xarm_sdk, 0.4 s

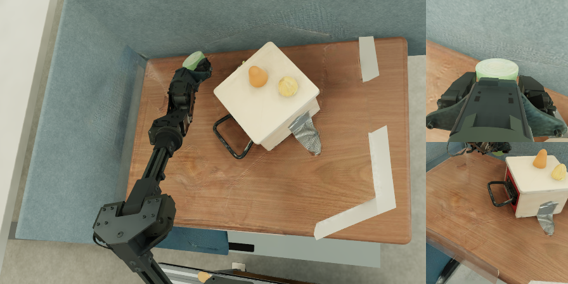R 488 118 77, 82 19 -55, 35 -91 22, 47. Camera 162 -243 784, 22 38 -90, 14 -92 -35
arm.set_servo_cartesian([487.9, 118.4, 76.7, 158.2, -54.0, 39.2])
arm.set_gripper_position(818)

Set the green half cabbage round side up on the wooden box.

arm.set_servo_cartesian([462.2, 90.5, 128.8, 141.7, -22.2, 68.3])
arm.set_gripper_position(737)
